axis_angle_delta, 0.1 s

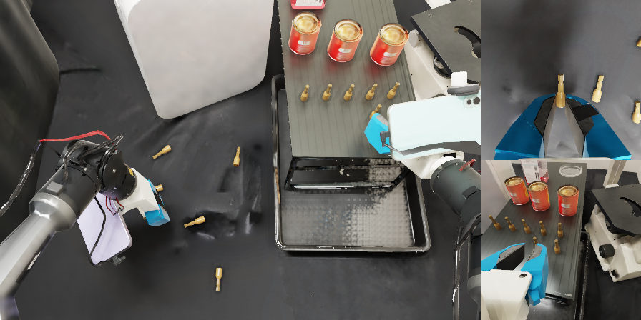R 420 -284 212, 80 13 -58, 13 -99 -5, 18. L 299 131 37, 10 -12 -99, 91 42 4, 11. Camera 47 -20 886, 40 -1 -92, 1 -100 2

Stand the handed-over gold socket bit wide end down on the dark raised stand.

right position: -2.1 2.0 1.0; rotation: 0.74 0.19 0.64 7.1; gripper: 2.7
left position: -1.0 -2.0 4.1; rotation: -0.52 -0.65 -0.55 9.2; gripper: 0.0
